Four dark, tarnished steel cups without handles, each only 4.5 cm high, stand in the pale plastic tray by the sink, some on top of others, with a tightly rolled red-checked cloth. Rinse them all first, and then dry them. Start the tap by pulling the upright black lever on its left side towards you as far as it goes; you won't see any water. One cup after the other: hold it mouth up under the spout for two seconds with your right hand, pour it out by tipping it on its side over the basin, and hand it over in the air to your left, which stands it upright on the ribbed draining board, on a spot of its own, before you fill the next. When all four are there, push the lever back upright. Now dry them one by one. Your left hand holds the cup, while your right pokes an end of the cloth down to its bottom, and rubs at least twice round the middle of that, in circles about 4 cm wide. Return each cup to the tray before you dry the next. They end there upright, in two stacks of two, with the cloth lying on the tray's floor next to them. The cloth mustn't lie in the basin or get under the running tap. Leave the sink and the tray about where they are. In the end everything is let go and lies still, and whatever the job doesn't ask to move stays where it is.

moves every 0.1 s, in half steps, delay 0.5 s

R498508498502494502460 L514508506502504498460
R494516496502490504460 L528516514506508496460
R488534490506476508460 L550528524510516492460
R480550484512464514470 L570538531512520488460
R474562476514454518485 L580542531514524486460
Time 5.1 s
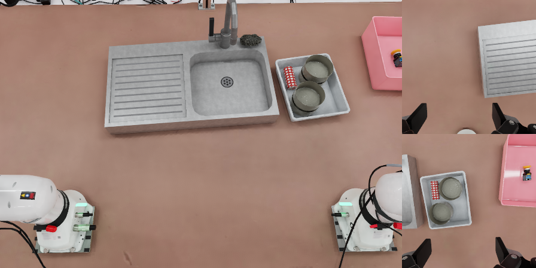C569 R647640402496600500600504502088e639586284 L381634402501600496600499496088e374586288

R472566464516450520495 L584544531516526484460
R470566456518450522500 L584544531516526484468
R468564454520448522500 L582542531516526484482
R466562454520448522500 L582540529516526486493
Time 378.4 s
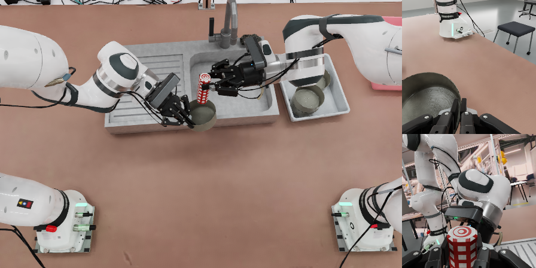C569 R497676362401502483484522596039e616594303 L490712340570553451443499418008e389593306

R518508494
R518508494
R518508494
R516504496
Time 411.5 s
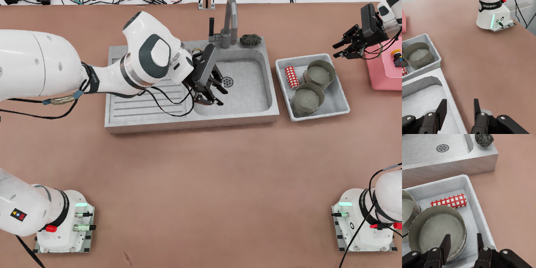C569 R632717421440579510516499599041e644599318 L516693356566572477462505408041e395592299

R508478464494504496500
R502492472494504496500
R500496474494502496500
R502494478494502496500
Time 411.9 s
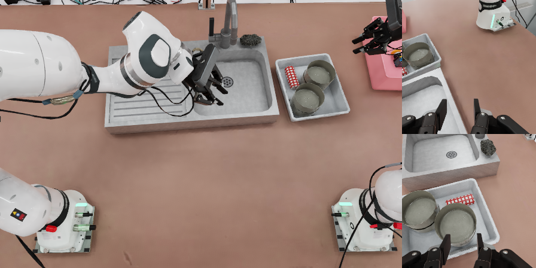C569 R640702413440579510516499599041e645593307 L516693356566572477462505408041e395592299

R502492480496502496500
R502490480496502496500
R502490480496502496500
R502490480496502496500
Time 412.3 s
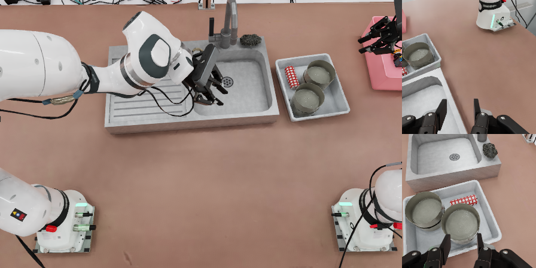C569 R640701411440579510516500599041e645592305 L516693356566572477462505408041e395592299

R502490480496502496500
R502490480496502496500
R500490482
R500490486
R498492490
R498498496
hold
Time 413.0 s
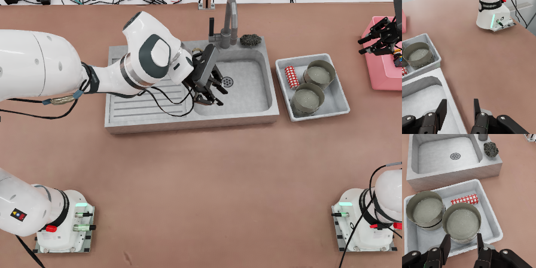C569 R641701410440580509516500599041e645592304 L516693356566572477462505408041e395592299

R498504502
R498504502
R500504504
R500504504
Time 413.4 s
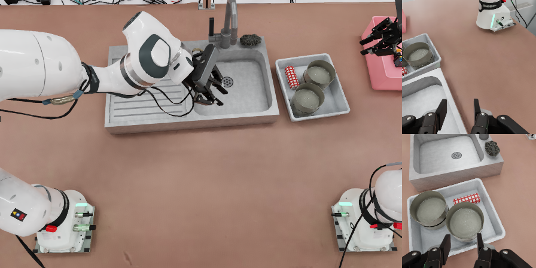C569 R641699408441580509517501599041e645591302 L516693356566572477462505408041e395592299

R500504504
R500504504
R500504504
R502504504
R502504504
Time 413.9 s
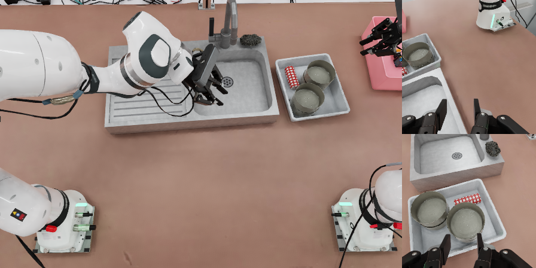C569 R640699408441580509517501599041e644591302 L516693356566572477462505408041e395592299

R502504504
R502504504
R502502504
R500502504
R500502504
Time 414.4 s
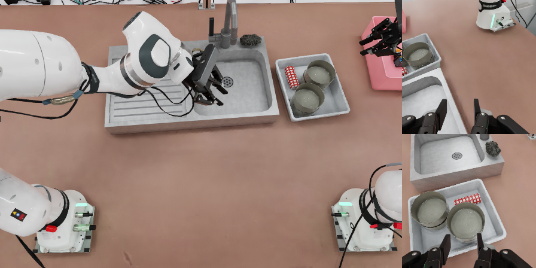C569 R640699408441580509517501599041e644591302 L516693356566572477462505408041e395592299

R500502504
R502502504
R502502504
R502502504
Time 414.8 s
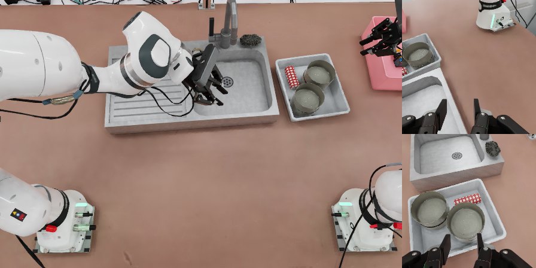C569 R640699408441580509517501599041e644591302 L516693356566572477462505408041e395592299

R502502504
R502502504
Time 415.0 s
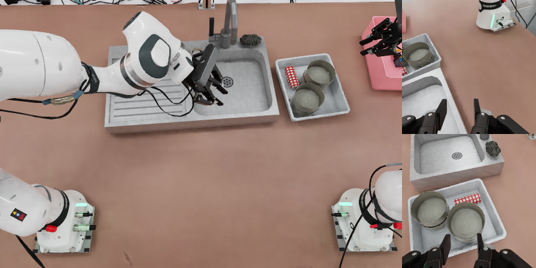C569 R640699408441580509517501599041e644591302 L516693356566572477462505408041e395592299

done
